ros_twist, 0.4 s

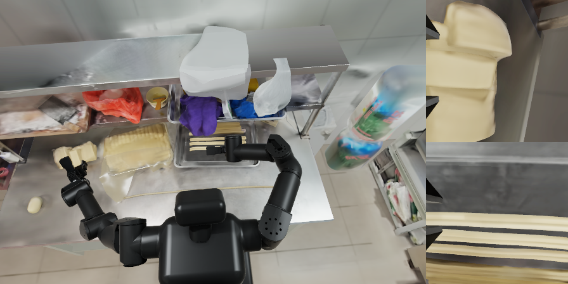R 555 -158 66, 49 -2 -87, 87 0 49, 27. L 519 711 53, 75 39 -53, 46 -89 0, 63. Camera -159 -40 1373, 51 -2 -86, -6 -100 -1

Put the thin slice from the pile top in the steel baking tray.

right_twist: {linear: {x: -0.104, y: -0.080, z: 0.031}, angular: {x: 0.00, y: 0.00, z: 0.00}}
right_gripper: {position: 0.027}
left_twist: {linear: {x: 0.027, y: 0.014, z: -0.020}, angular: {x: 0.00, y: 0.00, z: -0.02}}
left_gripper: {position: 0.058}
